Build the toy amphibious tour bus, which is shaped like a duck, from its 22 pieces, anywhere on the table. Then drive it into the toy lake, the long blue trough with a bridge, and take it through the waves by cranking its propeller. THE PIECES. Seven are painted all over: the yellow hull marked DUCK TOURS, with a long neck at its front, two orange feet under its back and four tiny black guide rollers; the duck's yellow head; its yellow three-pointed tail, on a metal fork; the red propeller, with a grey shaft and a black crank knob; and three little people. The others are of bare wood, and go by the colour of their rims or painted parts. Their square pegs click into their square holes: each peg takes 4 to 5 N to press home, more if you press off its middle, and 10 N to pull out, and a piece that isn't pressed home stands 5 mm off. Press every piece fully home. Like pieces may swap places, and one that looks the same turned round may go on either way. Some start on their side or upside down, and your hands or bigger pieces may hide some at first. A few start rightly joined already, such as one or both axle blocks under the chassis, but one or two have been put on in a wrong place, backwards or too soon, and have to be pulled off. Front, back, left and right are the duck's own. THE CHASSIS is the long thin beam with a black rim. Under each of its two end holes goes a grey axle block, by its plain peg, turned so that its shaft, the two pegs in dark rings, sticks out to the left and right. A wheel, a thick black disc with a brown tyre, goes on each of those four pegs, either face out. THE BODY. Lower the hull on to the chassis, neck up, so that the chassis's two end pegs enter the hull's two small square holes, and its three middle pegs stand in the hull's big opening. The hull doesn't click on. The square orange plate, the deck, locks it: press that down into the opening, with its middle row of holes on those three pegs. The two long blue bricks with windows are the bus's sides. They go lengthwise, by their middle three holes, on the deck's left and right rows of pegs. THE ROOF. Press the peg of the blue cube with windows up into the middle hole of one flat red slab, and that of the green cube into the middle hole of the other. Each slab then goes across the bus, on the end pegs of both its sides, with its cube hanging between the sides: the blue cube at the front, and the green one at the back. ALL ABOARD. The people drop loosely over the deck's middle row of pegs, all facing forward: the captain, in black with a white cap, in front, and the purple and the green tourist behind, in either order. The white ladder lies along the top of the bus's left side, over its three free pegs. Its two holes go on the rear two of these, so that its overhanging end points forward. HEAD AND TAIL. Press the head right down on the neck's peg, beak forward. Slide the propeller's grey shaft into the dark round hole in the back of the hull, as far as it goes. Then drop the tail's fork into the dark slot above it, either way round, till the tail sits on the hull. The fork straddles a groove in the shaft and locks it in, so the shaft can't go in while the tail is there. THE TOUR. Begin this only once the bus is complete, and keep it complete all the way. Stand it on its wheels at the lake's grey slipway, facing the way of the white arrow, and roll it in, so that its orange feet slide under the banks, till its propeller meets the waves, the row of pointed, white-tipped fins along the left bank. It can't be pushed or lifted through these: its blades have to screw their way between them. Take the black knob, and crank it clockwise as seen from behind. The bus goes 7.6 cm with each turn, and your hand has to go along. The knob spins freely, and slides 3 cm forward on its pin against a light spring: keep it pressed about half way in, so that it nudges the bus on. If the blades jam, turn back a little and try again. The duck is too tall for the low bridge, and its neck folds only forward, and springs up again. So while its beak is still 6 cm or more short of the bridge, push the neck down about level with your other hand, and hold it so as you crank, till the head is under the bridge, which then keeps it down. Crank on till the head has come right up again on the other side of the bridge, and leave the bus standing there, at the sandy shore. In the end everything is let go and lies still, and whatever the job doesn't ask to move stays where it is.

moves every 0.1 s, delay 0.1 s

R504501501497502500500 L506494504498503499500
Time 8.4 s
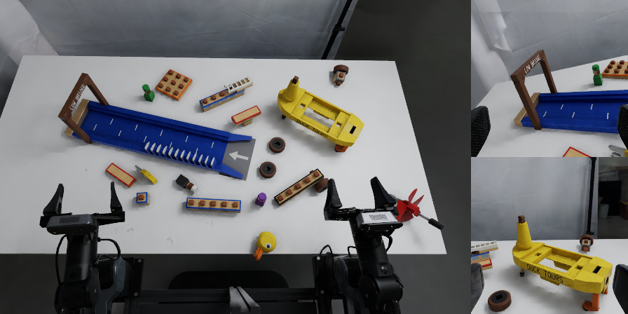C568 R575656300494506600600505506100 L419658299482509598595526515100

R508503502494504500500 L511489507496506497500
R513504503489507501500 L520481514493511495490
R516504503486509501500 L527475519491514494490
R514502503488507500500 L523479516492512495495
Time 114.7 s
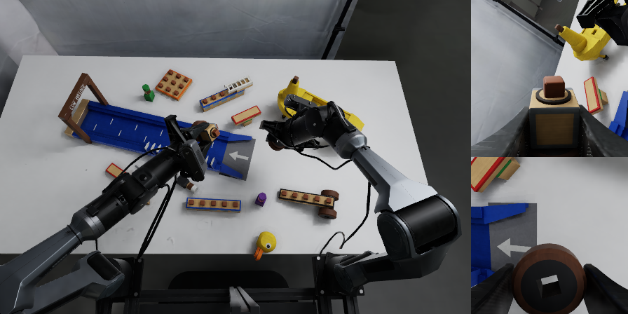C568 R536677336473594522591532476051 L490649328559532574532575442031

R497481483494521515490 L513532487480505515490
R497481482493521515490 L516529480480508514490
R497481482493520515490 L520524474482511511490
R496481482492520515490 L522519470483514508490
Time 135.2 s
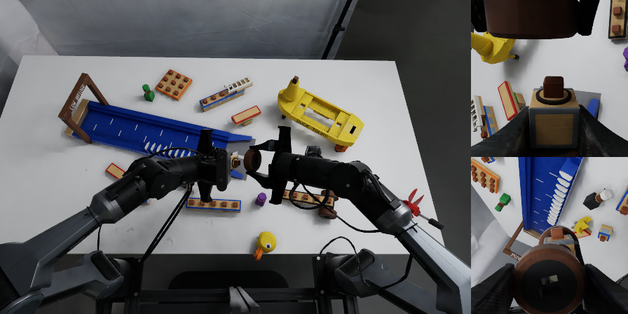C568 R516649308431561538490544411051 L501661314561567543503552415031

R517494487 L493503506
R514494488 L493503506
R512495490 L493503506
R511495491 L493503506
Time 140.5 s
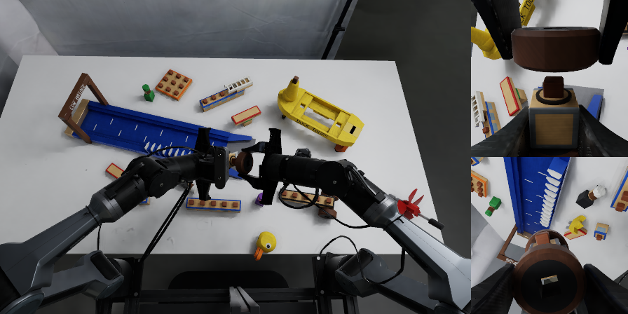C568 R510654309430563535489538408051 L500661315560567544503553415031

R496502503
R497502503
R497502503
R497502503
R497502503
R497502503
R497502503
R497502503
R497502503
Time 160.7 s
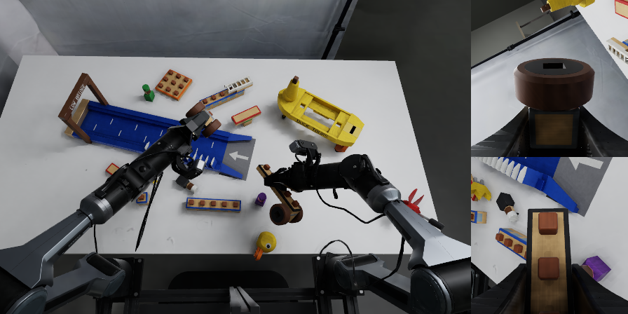C568 R529677308431571514572568515031 L485649338562517576459590513031

R482477501483516515490 L512497472516518506490
R483476501483515515490 L513499468514520506490
R483476501483514515490 L513503464512521505490
R483475500483514515490 L512506461511522505490
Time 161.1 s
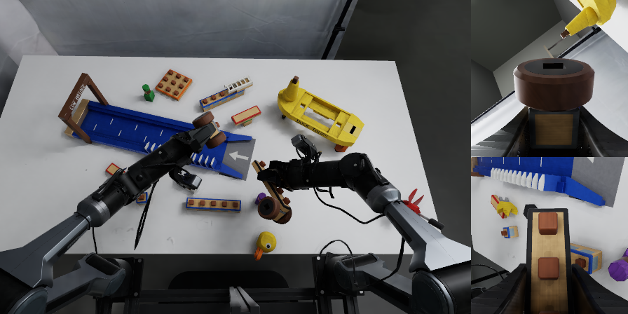C568 R524671307424563514563577490031 L489649330576511564457582536031

R483474500482513515490 L511510457509522505490
R484474500482513515490 L510511455507522505490
R489481500487509511490 L506507468504515503490
R489481499487508512490 L507507473503513502490
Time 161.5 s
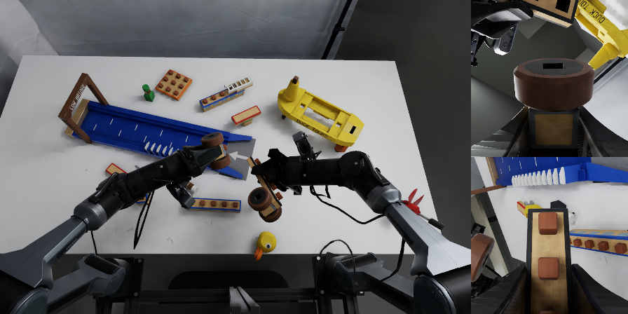C568 R520665307418555514549581467031 L494653318588512545462575554031

R488479499486508512490 L508508475502512501490
R490481499488507510490 L506506481501509500490
R490480499488507511490 L506506489500506500490
R491481499488506511490 L508505494500504500490
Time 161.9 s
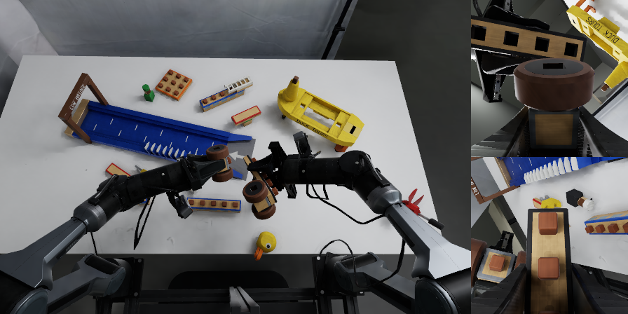C568 R517660306414549514538579452031 L496654311593512536467573559031

R491481499488506511490 L508505497
R492482499489505509490 L505502498
R493484499490504508490 L503499500
R493485499492504508490 L501498500
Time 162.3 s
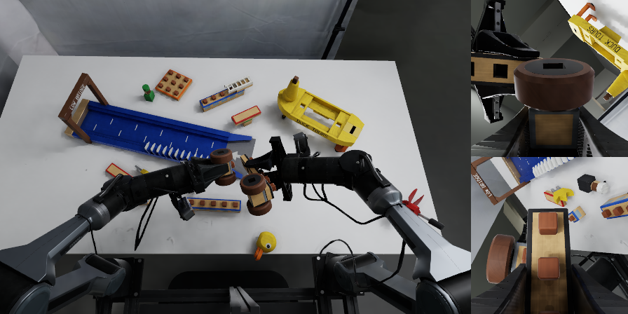C568 R514656306411544514528575440031 L498656310593514533468573560031

R494486499492503508490 L501498501
R495489500495503506490 L501498501
R496489500494502506490 L501498501
R495488500494503506490 L501498501
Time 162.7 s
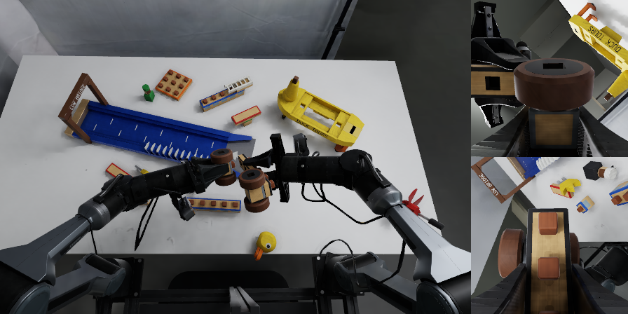C568 R513653305409540514522572434031 L498656310594514533468573560031

R496489500495502505490 L500498501
R497492500497501504490 L500498501
R498494500499501503490
R499495500
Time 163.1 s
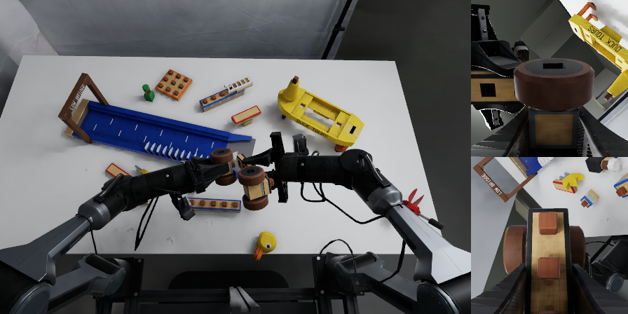C568 R512652305409538513519569431031 L498656310593514533468573560031

R499495500
R499496500
R499496500
R499496500
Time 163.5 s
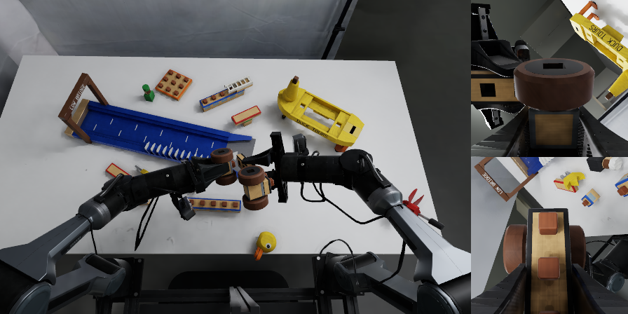C568 R512652305408538514519570431031 L498656310594513533469573560031

R499496500
R499496500
R499496500
R499497500
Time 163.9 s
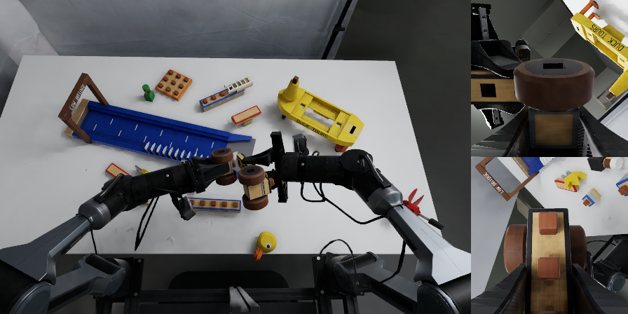C568 R512651305408538514518570431031 L498655310594513533469573560031

hold
hold
hold
hold
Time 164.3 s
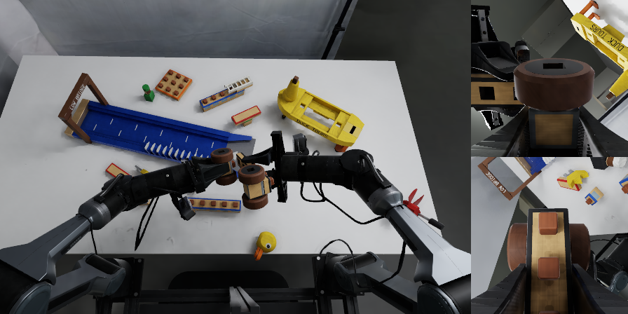C568 R512651306408536514517570430031 L498655310594513533469573560031

L501501501
L502501502502501500490
L502500502
L501499501
L502499501
L503499501
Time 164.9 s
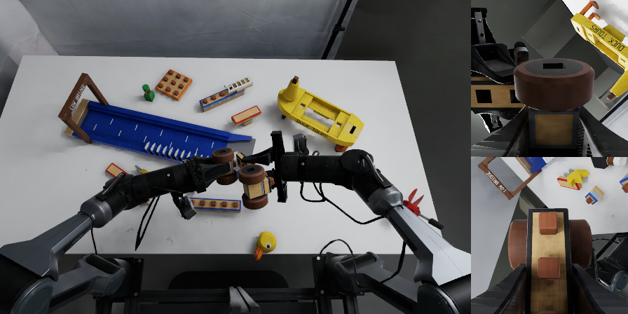C568 R512650305408536514517570430031 L499656311594512532469573562031

L504499501
L505499501
L505500500
L505501501
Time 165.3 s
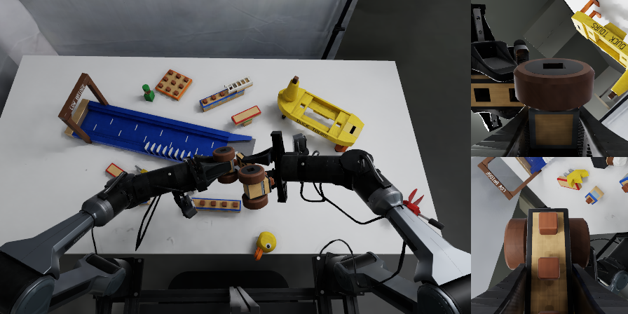C568 R512651305408536514517570430031 L500656311594512532470573562031

L505501501
L505501501
L504501501
L504502501
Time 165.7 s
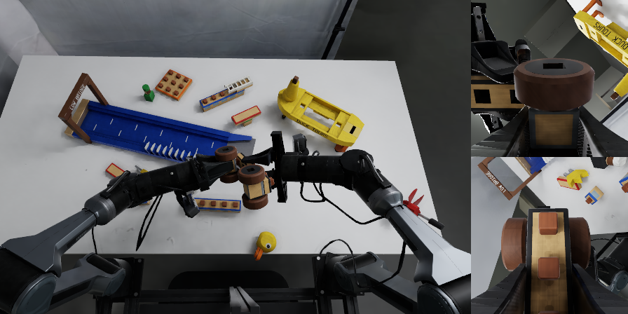C568 R512651305408536514517570430031 L501655312594511532471573562031

L505503501
L506503501
L506502501
R499499498 L506502501
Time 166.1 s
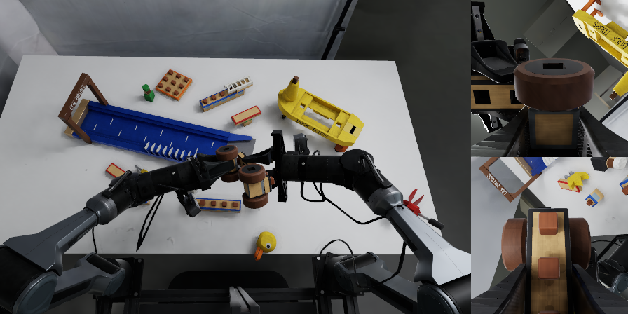C568 R512651306408537515516570430031 L501656312594511533470573562031

R498499497 L506502500
R498499497 L505501499
R498499496 L505501498
R497499495 L505501498
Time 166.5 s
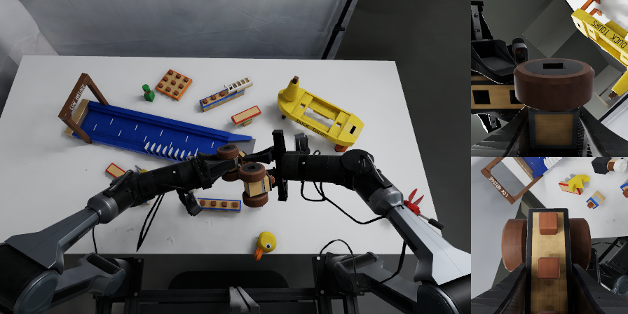C568 R512651307408537516516570430031 L502656313594511533470573562031

R497499496 L504501498
R497499495 L504501498
R497499495 L504501498
R497498495 L504501498
R497498495 L504501498
R497499495 L504501498
R497498495 L502502497
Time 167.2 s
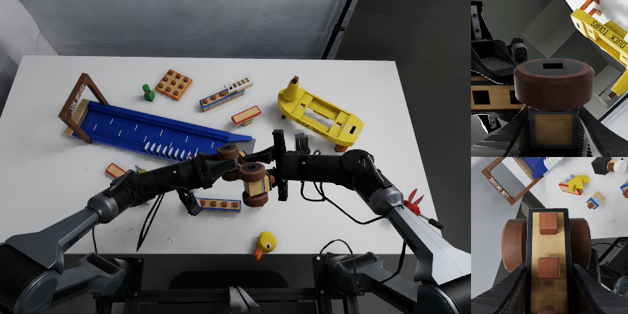C568 R512651307409537516515569430031 L502656313594511533469573562031

R497498495500497501490 L499503496
R497498495 L500503495
R497498495 L500504495
R497498495 L500505495
R497498495 L501505494
R497498495 L501506494
R497499496 L501506494
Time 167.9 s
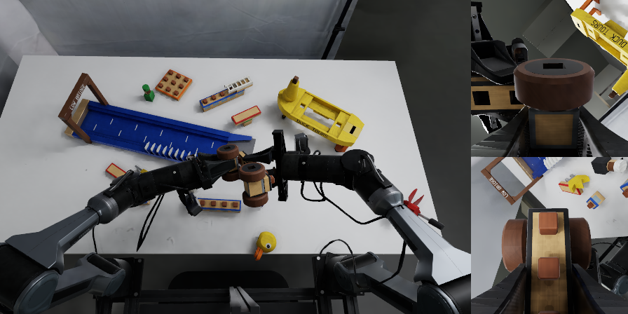C568 R512651307408537516516569430031 L502656313594511533469572562031

R497499496 L501506495
R498499496 L501506495
R498499497 L502504496
R498499496 L504503497
R498499496 L504503497
R498499497 L504503497
R498499497 L504503497
R498499496 L503503497
R498499496 L503503497
R498499496 L504503497
R498499497 L504503497
R498499496 L503503497
R498499496 L503503497
R498499496 L503503497
R498499496 L501504497
R498499497 L499505497
R498499497 L499504498
R498499496 L499504500
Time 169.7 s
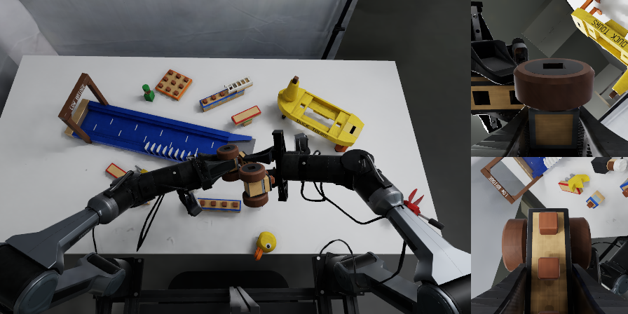C568 R512651306408537516516570430031 L502656313594511533470572562031

R498499497 L500502500
R498499497 L500501500
R498499497 L501500499
R498499498 L502499497
